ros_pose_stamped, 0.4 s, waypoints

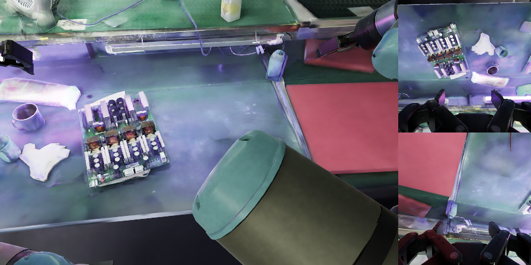R 449 -397 362, 59 16 -80, -24 97 1, 87. L 372 356 430, 50 -2 -87, 4 100 -1, 87. Camera -115 14 807, 60 -7 -80, -11 -99 0
right_pose: {position: {x: 0.4494, y: -0.3969, z: 0.3623}, orientation: {x: -0.115, y: 0.941, z: 0.044, w: 0.316}}
right_gripper: {position: 0.0874}
left_pose: {position: {x: 0.3717, y: 0.3555, z: 0.4296}, orientation: {x: 0.016, y: 0.966, z: -0.008, w: 0.256}}
left_gripper: {position: 0.0870}

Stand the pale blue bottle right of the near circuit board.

right_pose: {position: {x: 0.5573, y: -0.4499, z: 0.2602}, orientation: {x: -0.250, y: 0.878, z: 0.127, w: 0.387}}
left_gripper: {position: 0.0876}
